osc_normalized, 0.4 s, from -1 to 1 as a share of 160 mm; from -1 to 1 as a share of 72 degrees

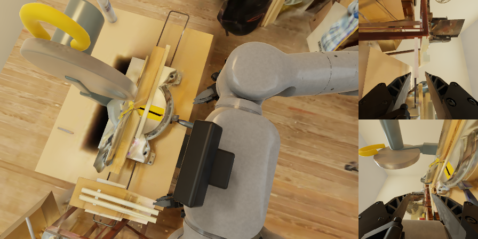R 87 -197 209, 77 64 0, 0 0 -100, 45. L 128 225 68, 91 41 1, -1 0 100, 30. Camera 96 -8 848, 5 -16 -99, -96 -29 0

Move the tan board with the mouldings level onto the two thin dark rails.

[0.000, 0.000, 0.000, 0.000, 0.000, 0.000, -0.15, -0.339, -0.079, -0.002, 0.001, 0.001, 0.002, 0.24]
